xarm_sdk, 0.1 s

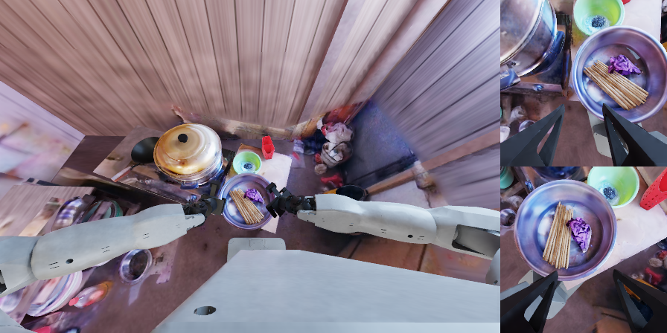R 338 -58 209, 34 34 -88, 70 -72 -1, 88. L 336 216 223, 45 -12 -88, -26 -97 0, 60. Base. Head 0 62. Camera 161 59 905, 47 0 -88, 0 -100 0
right.set_servo_cartesian([337.8, -57.7, 209.4, -179.6, -28.4, 44.1])
right.set_gripper_position(831)
left.set_servo_cartesian([336.3, 215.7, 223.1, -179.8, -27.9, -14.9])
left.set_gripper_position(564)
base.move(0.0, 0.0, 0.0)
head.move(0.0, 62.0)

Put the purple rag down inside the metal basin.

finish()
